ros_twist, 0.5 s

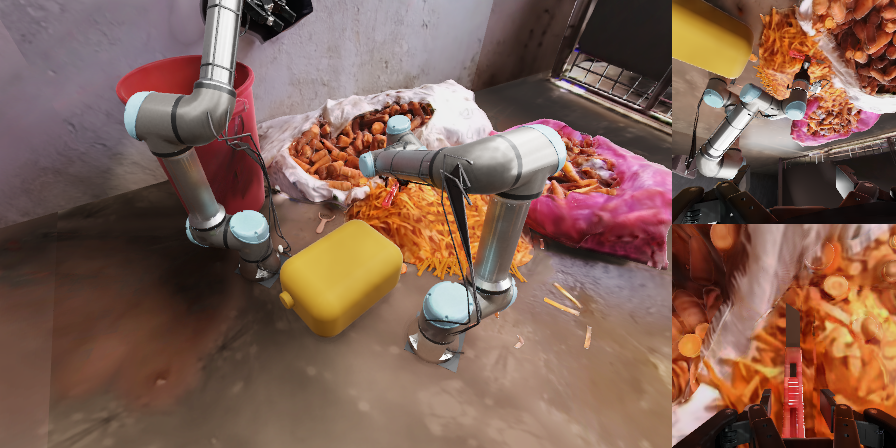R 483 -7 139, 20 0 -98, -1 -100 0, 52. L 327 318 713, 15 -84 -53, 98 17 0, 87. Camera -554 -269 980, 63 32 -71, 45 -89 0

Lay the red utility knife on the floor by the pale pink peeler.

right_twist: {linear: {x: -0.002, y: 0.002, z: -0.009}, angular: {x: 0.00, y: 0.00, z: 0.00}}
right_gripper: {position: 0.052}
left_twist: {linear: {x: 0.000, y: 0.000, z: 0.000}, angular: {x: 0.00, y: 0.00, z: 0.00}}
left_gripper: {position: 0.087}
